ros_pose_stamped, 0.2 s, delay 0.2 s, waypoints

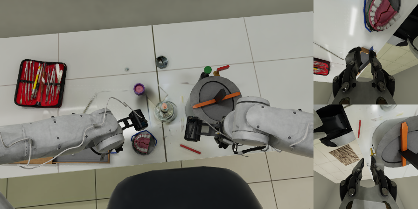R 281 -200 194, 3 9 -100, 96 -26 0, 20. L 307 138 84, 1 1 -100, -93 -38 -1, 20. Camera 188 6 993, 26 -3 -97, -10 -100 0
right_pose: {position: {x: 0.2809, y: -0.2002, z: 0.1938}, orientation: {x: -0.794, y: -0.606, z: -0.037, w: 0.025}}
right_gripper: {position: 0.0197}
left_pose: {position: {x: 0.3073, y: 0.1379, z: 0.0845}, orientation: {x: -0.830, y: 0.558, z: 0.001, w: 0.005}}
left_gripper: {position: 0.0199}

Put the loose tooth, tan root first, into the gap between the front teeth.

right_pose: {position: {x: 0.2801, y: -0.2000, z: 0.1939}, orientation: {x: -0.794, y: -0.606, z: -0.037, w: 0.025}}
left_pose: {position: {x: 0.3023, y: 0.1887, z: 0.0845}, orientation: {x: -0.901, y: 0.434, z: 0.001, w: 0.000}}
left_gripper: {position: 0.0203}
